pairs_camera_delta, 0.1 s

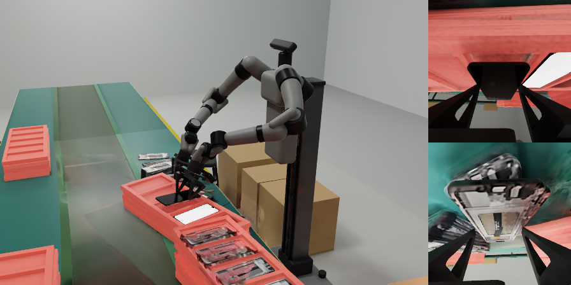R -183 156 1948, -41 88 23, 20 34 -92, 88. L -115 196 1604, -40 92 -2, 64 26 -72, 76. Camera 860, 0 -94 -34

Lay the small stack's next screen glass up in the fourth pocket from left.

R: position x=+0 y=+0 z=+0 rotation rx=-0.1 ry=+0.0 rz=+0.1 grip=-1 | L: position x=+0 y=+0 z=+0 rotation rx=+0.0 ry=+0.1 rz=+0.1 grip=-15
